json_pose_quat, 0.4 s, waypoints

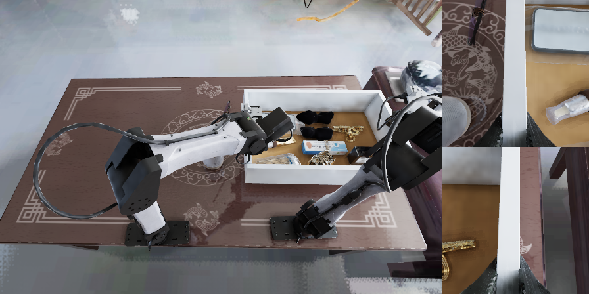R 300 -552 136, 59 -4 -81, -7 -100 -1, 14. L 262 -70 141, 60 -3 -80, -6 -100 -1, 14. Camera -119 13 746, 50 1 -87, -4 -100 -3
{"right": {"position": [0.300, -0.552, 0.136], "rotation": [0.008, 0.950, -0.033, 0.312], "gripper": 0.014}, "left": {"position": [0.262, -0.070, 0.141], "rotation": [0.006, 0.948, -0.032, 0.315], "gripper": 0.014}}

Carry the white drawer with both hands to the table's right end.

{"right": {"position": [0.327, -0.566, 0.114], "rotation": [0.025, 0.924, -0.009, 0.380], "gripper": 0.000}, "left": {"position": [0.286, -0.087, 0.117], "rotation": [0.029, 0.922, -0.001, 0.385], "gripper": 0.000}}
